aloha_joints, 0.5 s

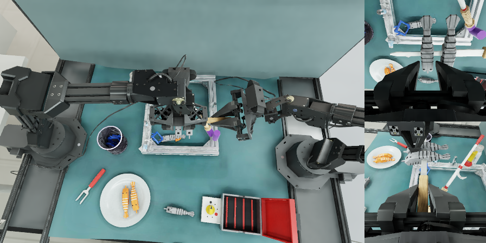R joints -28 -23 55 -81 -34 63, 66 -106 212, -12 91 -40, 99 13 1, 15. L joints 5 22 -26 1 94 -90, 33 3 224, -1 2 -100, 8 -100 -2, 28. Camera -175 -21 802, 36 2 -93, 7 -100 1
[0.087, 0.381, -0.450, 0.013, 1.641, -1.570, 0.39, -0.496, -0.401, 0.961, -1.421, -0.594, 1.103, 0.21]

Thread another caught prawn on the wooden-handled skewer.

[0.081, 0.382, -0.544, 0.013, 1.730, -1.565, 0.38, -0.496, -0.401, 0.961, -1.421, -0.594, 1.103, 0.00]
